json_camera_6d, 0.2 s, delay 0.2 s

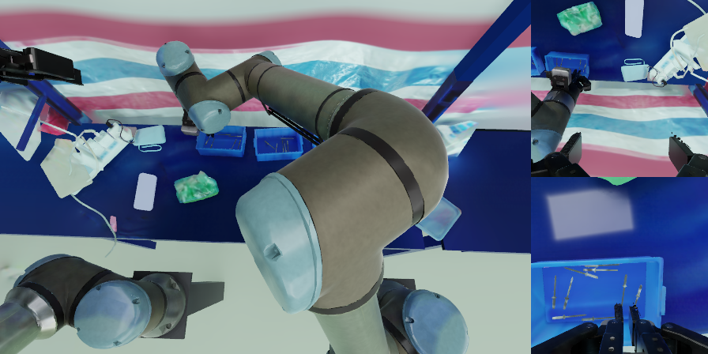R -175 -143 829, 3 32 95, -99 -11 7, 9. L -351 -162 431, 4 -14 99, -100 1 4, 88. Camera 768, -3 -36 -93
{"right": {"position": [-0.175, -0.143, 0.829], "rotation": [-0.125, 0.940, -0.319, -0.992, -0.109, 0.066], "gripper": 0.009}, "left": {"position": [-0.351, -0.162, 0.431], "rotation": [0.014, 0.990, 0.144, -0.999, 0.008, 0.043], "gripper": 0.088}}

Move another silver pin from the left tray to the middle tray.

{"right": {"position": [-0.173, -0.137, 0.838], "rotation": [-0.183, 0.925, -0.333, -0.983, -0.161, 0.093], "gripper": 0.009}, "left": {"position": [-0.351, -0.162, 0.431], "rotation": [0.014, 0.990, 0.144, -0.999, 0.008, 0.043], "gripper": 0.088}}
